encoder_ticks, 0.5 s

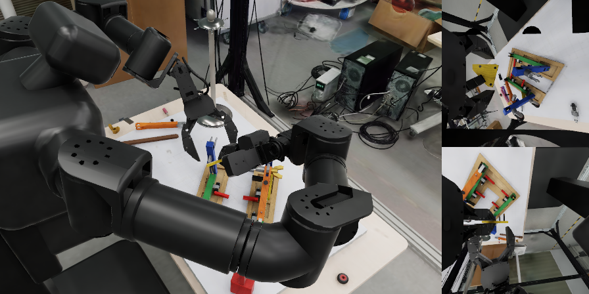R joints -85 -56 99 -96 7 -51 39, 358 -48 242, -14 68 -72, 8 74 67, 7. L joints -81 50 -86 -134 -144 -49 37, 357 -10 222, 0 -59 -81, 92 -32 23, 93. Camera -52 -630 977, 40 59 -70, 83 -56 0
1083,1409,3170,950,2132,1472,2490,7,1129,2614,1072,524,405,1493,2467,93

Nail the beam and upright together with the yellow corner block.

1024,1356,3167,964,2068,1396,2553,0,1065,2639,1087,506,406,1480,2552,53
